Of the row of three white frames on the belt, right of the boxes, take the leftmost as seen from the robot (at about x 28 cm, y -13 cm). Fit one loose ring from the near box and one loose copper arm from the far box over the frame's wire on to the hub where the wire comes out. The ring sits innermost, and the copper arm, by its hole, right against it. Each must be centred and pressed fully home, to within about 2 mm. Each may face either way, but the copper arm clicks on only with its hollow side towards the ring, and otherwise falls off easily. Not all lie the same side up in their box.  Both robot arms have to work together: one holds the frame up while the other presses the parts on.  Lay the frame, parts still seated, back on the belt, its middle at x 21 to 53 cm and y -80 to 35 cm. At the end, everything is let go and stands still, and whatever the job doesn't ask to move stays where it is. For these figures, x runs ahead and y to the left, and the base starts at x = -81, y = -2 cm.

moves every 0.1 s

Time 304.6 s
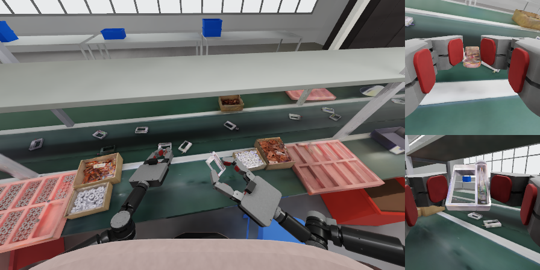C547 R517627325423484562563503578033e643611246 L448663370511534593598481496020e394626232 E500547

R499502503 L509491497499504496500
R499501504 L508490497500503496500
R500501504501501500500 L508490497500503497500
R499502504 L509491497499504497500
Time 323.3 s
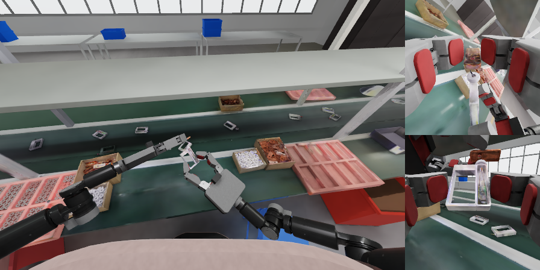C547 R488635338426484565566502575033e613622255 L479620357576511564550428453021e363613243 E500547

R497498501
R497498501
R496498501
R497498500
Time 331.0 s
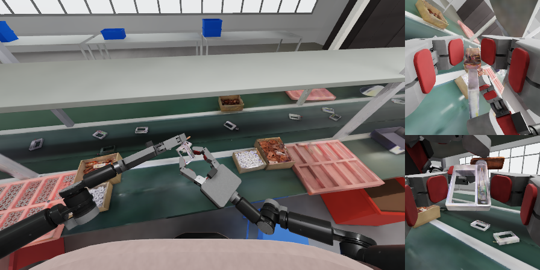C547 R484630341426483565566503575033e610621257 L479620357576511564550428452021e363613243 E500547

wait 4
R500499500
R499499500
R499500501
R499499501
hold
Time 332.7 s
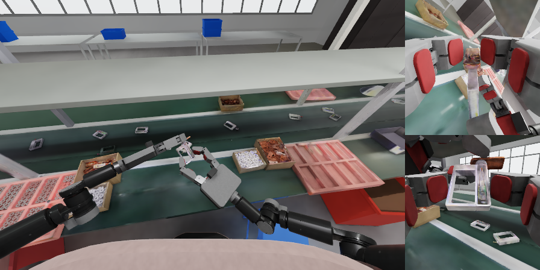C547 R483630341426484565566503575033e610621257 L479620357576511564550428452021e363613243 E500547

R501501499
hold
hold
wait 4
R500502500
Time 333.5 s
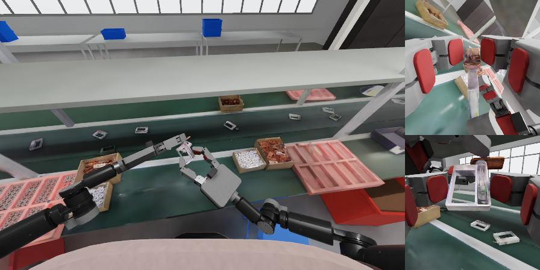C547 R484630341426483565566503575033e610621257 L479620357576511564550427453021e363613243 E500547

hold
hold
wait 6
R499501500
hold
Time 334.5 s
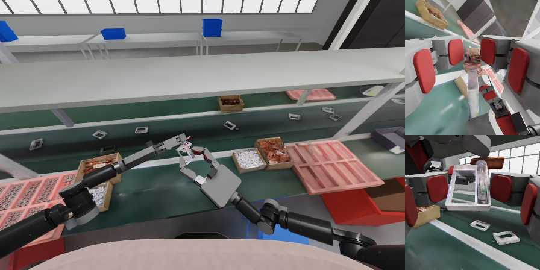C547 R484630341426483565566503575033e610621257 L479620357576511564550427453021e363613243 E500547

R499500500
hold
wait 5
L500501500500500500520
L500500500500500500520
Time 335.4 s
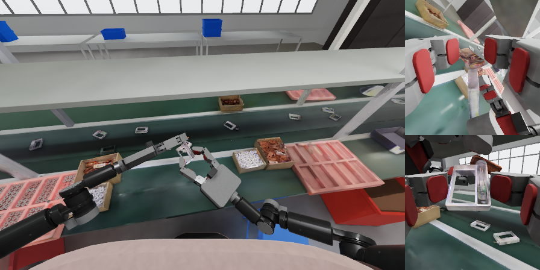C547 R484630341426483565566503575033e610621257 L479620357576511564550427453038e363613243 E500547

L500500501500500500505
hold
hold
L500500500
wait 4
L499499501500500500505
L498499501500500500505
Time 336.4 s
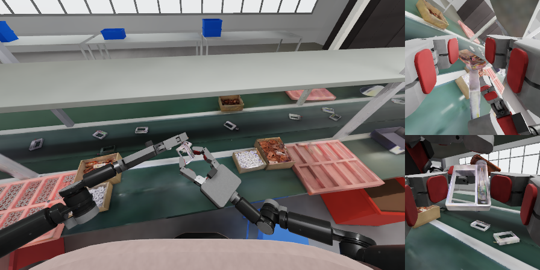C547 R484630341426483565566503575033e610621257 L479620357576511564550428453045e363612243 E500547

L498499501
L499498502
L498497503
L497497502
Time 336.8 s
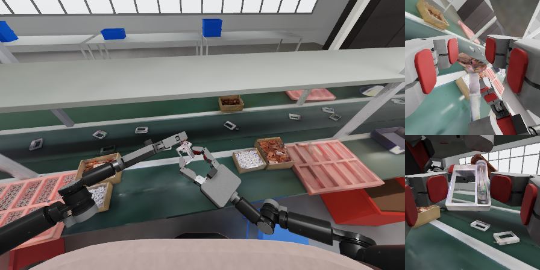C547 R484630341426483565566503575033e610621257 L478619358576511564550428453046e362611244 E500547

L496497503
L496496504
L496494505
L495494505
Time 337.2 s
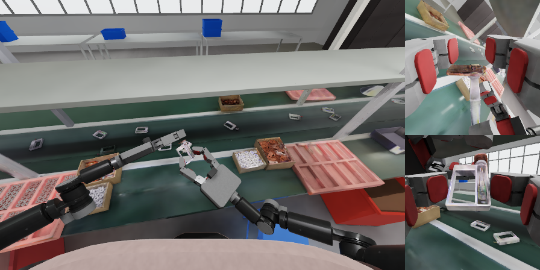C547 R484630341426483565566503575033e610621257 L476617360576511564550428453046e361610246 E500547

L495495504
L496496504
L498498502
hold
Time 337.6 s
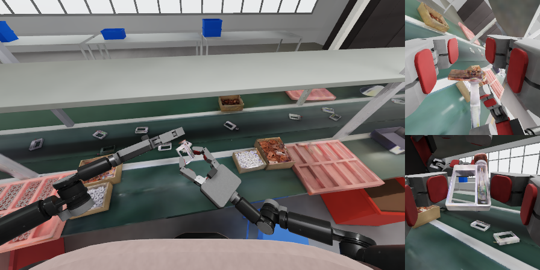C547 R484630341426483565566503575033e610621257 L475616361576511564550428453046e359608247 E500547

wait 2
B500500506
B500500511
B501501516
B501501519
B501501520
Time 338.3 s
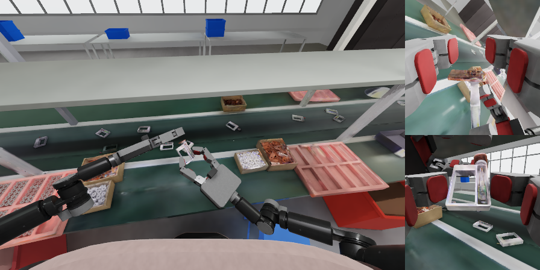C547 R483630341426483565565503575033e610621258 L474616361576511564551428453046e359608246 E500547

B502501521
B502501521
B502501521
B502502521
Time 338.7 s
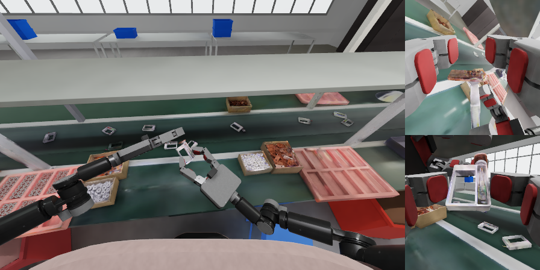C547 R484629343426483566566503575033e610620258 L476614362576511563550428453046e360606249 E500547

B502502520
B502502520
B502502521
B502502521
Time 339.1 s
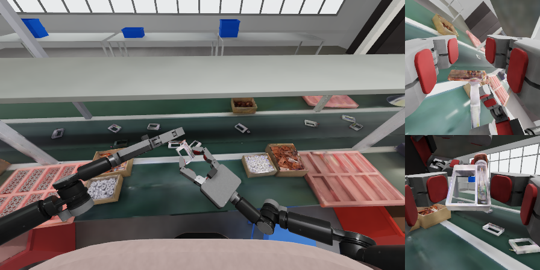C547 R484629343426483566566503575033e610620258 L476614362576511564550428453046e360606249 E500547

B502502521
B502502521
B502502520
B502502520
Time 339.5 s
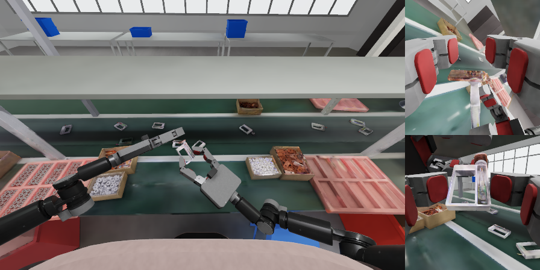C547 R484629343426483566566503575033e610620258 L476614362576511563550428453046e360606249 E500547

B502502520
B502502521
B502502521
B502502521
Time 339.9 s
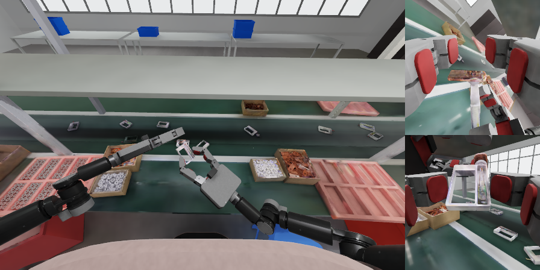C546 R482628342426483565566503575033e609619259 L474613362576511564550428453046e358606248 E500547

B502502521
B502501521
B502501521
B502502520
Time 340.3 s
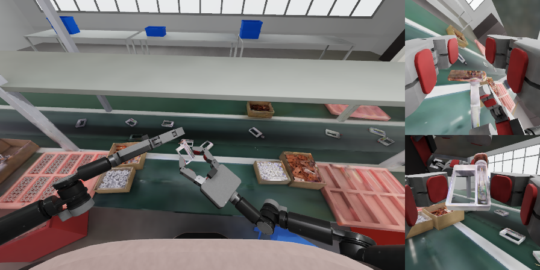C546 R482628342426483565566503575033e609619259 L474613362576511564550428453046e358606248 E500547

B502502521
B502502520
B502502521
B502502521
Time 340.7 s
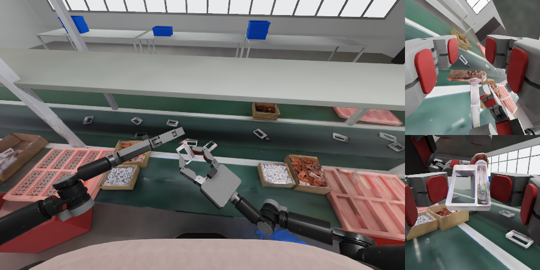C547 R483630343426483565566503575033e609621259 L474615363576511564550428453046e359608249 E500547

B502502521
B502501521
B502501521
B503501521
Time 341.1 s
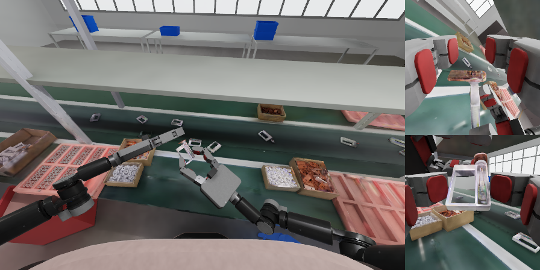C547 R483630343426483565566503575033e609621259 L474615363576511564550428453046e359608249 E500547

B503502520
B503502520
B502502520
B502502521
